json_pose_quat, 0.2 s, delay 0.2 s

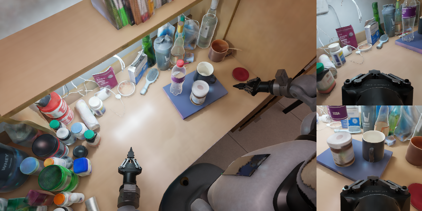R 305 -417 109, 73 24 -64, 31 -95 0, 0. L 395 165 114, 72 -55 -41, -66 -74 -16, 0. Camera 173 202 995, 31 -27 -91, -65 -76 0
{"right": {"position": [0.305, -0.417, 0.109], "rotation": [0.067, -0.895, -0.142, -0.418], "gripper": 0.000}, "left": {"position": [0.395, 0.165, 0.114], "rotation": [0.126, 0.768, -0.340, 0.527], "gripper": 0.000}}

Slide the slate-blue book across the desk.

{"right": {"position": [0.305, -0.425, 0.100], "rotation": [0.064, -0.899, -0.145, -0.408]}, "left": {"position": [0.416, 0.121, 0.096], "rotation": [0.134, 0.754, -0.376, 0.522]}}
